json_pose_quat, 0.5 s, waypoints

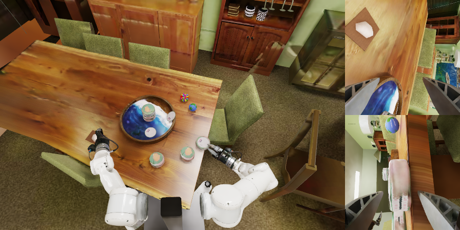R 438 -245 17, 66 75 -8, -5 -7 -100, 55. L 464 451 197, 85 31 -43, 40 15 90, 68. Camera -117 -8 1259, 56 1 -83, -1 -100 -2
{"right": {"position": [0.438, -0.245, 0.017], "rotation": [0.633, -0.690, 0.258, -0.239], "gripper": 0.055}, "left": {"position": [0.464, 0.451, 0.197], "rotation": [0.306, 0.484, 0.694, 0.437], "gripper": 0.068}}

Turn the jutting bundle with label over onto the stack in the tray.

{"right": {"position": [0.443, -0.238, 0.018], "rotation": [0.633, -0.689, 0.258, -0.239], "gripper": 0.000}, "left": {"rotation": [0.305, 0.483, 0.694, 0.437], "gripper": 0.069}}
